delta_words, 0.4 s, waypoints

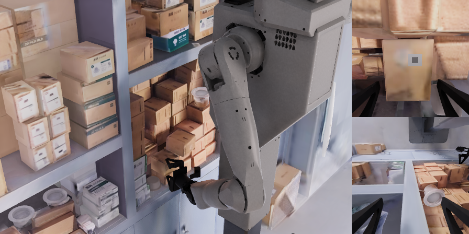R 289 783 1890, -3 100 -3, -69 -4 -73, 89. L -32 1180 1649, -56 0 83, 0 100 0, 89. Camera 1284, 0 49 87, 100 0 0

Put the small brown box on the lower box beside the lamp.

R close 1 L right 34 up 8 near 46 tipaway 0 open 1
